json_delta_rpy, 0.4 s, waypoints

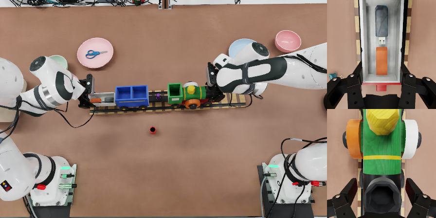R 358 -197 83, -2 34 -94, 100 5 0, 83. L 338 368 53, 1 -25 -97, -100 -5 0, 61. Camera -94 16 1035, 36 1 -93, -1 -100 -1

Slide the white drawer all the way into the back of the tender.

{"right": {"position": {"x": -0.1, "y": -1.9, "z": -0.5}, "rotation": {"roll": 0.0, "pitch": 0.2, "yaw": 0.0}, "grip": 0.49}, "left": {"position": {"x": -1.2, "y": -2.4, "z": 2.0}, "rotation": {"roll": -0.3, "pitch": 0.0, "yaw": -0.2}, "grip": 0.24}}
